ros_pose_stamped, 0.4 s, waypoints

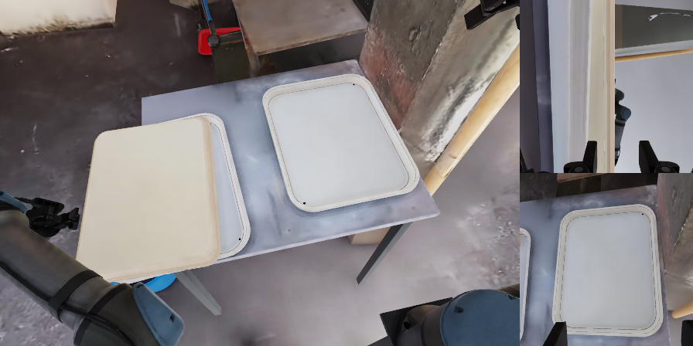R 349 -388 468, 50 19 -85, 4 -98 -20, 88. L 496 490 12, -8 -83 56, -3 56 83, 37. Camera -2 -2 723, 57 -6 -82, -19 -98 -7
right_pose: {position: {x: 0.3494, y: -0.3883, z: 0.4679}, orientation: {x: -0.961, y: 0.007, z: -0.257, w: 0.100}}
right_gripper: {position: 0.0876}
left_pose: {position: {x: 0.4958, y: 0.4898, z: 0.0122}, orientation: {x: 0.469, y: -0.043, z: -0.006, w: 0.882}}
left_gripper: {position: 0.0368}

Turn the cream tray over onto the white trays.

left_pose: {position: {x: 0.4950, y: 0.4744, z: 0.0186}, orientation: {x: 0.445, y: -0.044, z: -0.004, w: 0.895}}
left_gripper: {position: 0.0277}
